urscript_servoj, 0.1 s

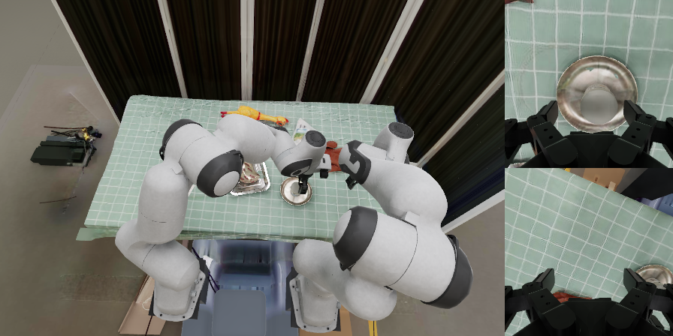R joints -13 -21 -10 -157 -6 136 93, 345 -399 193, 0 0 -100, -39 92 0, 85. L joints -29 27 -19 -120 16 145 -18, 392 -190 75, 3 -1 -100, -100 -6 -3, 81. Camera -178 -7 1168, 49 2 -87, 7 -100 2
servoj([-0.2309, -0.3744, -0.1827, -2.7468, -0.0989, 2.3735, 1.6292]) # right
rq_move(0) # right
servoj([-0.5043, 0.4643, -0.3358, -2.0881, 0.2851, 2.5369, -0.3154]) # left
rq_move(12) # left

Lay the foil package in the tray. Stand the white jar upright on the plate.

servoj([-0.4731, 0.3988, -0.3743, -2.1102, 0.2273, 2.4690, -0.2670]) # left
rq_move(11) # left
